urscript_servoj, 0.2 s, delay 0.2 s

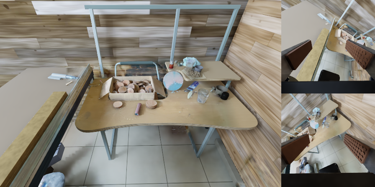R joints 85 -60 -144 85 122 47, 325 -510 480, 77 -1 -64, -35 -84 -40, 75. L joints -94 -61 -141 99 -129 143, 326 527 492, 79 -1 -62, 29 -88 38, 75. Torso joints 149. Base. Head 0 37. Camera 18 -1 733, 79 0 -61, 0 -100 0
servoj([1.4805, -1.0539, -2.5186, 1.4829, 2.1367, 0.8189]) # right
rq_move(0) # right
servoj([-1.6341, -1.0718, -2.4597, 1.7285, -2.2455, 2.4922]) # left
rq_move(3) # left
set_torso([0.149])
set_base([0.000, 0.000, 0.0000])
set_head([0.0000, 0.6525])

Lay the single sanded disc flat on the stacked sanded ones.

set_base([0.020, 0.000, -0.0275])
